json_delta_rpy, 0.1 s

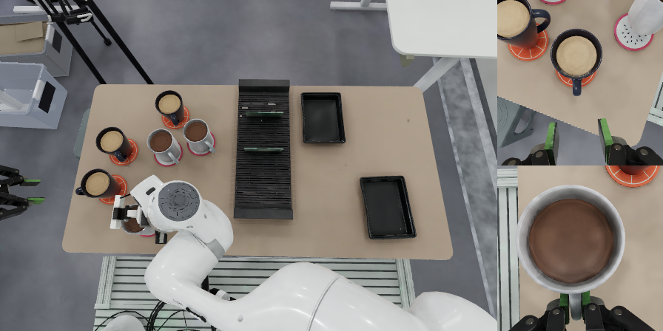R 359 265 97, -1 41 -91, 100 4 0, 11. L 419 567 182, 18 -40 -90, -91 -42 0, 43. Camera 294 2 855, 29 2 -96, 1 -100 -2

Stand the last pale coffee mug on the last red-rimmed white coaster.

{"right": {"position": {"x": 0.8, "y": 4.2, "z": -8.5}, "grip": 0.00}}
